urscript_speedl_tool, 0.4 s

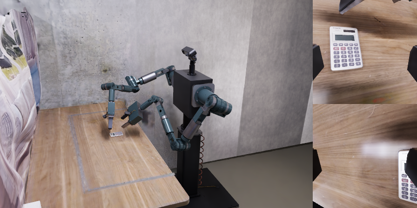R -308 780 1694, -2 86 -51, -19 50 84, 80. L -228 777 1766, -75 65 13, -14 -35 93, 79. Base. Camera 867, 0 34 94, 100 0 0

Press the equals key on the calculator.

halt
